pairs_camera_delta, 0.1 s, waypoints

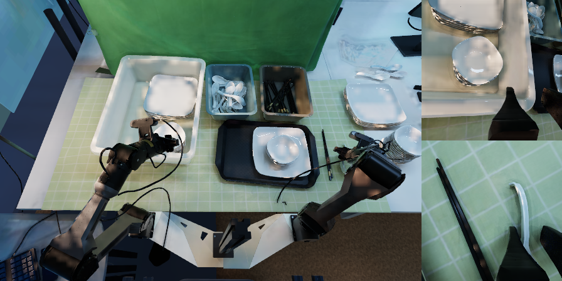R 580 71 988, 18 10 98, 88 43 -21, 34. L -147 2 788, 31 -17 94, 94 -11 -33, 39. Camera 925, 0 -47 -88

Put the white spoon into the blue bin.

R: position x=+2 y=+2 z=+10 rotation rx=-0.1 ry=+0.2 rz=-0.1 grip=+1 | L: position x=+0 y=+0 z=+0 rotation rx=+0.0 ry=-0.1 rz=-0.3 grip=+1
